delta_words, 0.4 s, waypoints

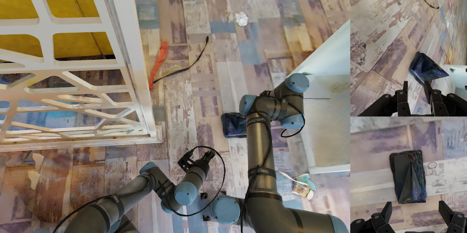R 455 972 353, -2 100 -3, -4 -3 -100, 88. L 205 1020 164, 44 65 63, 46 -76 46, 34. Camera 1144, 4 95 32, 100 -4 0

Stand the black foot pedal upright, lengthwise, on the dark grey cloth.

done
